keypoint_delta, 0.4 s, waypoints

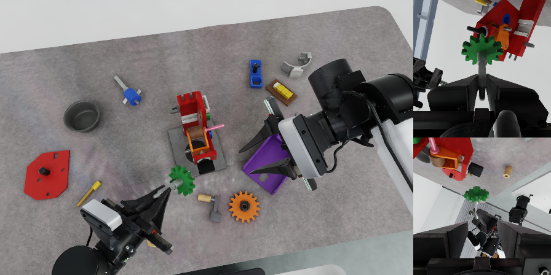R 79 459 150, -80 56 -20, 44 34 -83, 40. L -82 513 103, 57 16 80, -80 31 51, 10. Camera 748, 0 92 39, 100 0 0

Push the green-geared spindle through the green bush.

R485509498498498505502503498 L516494502524454490505459496
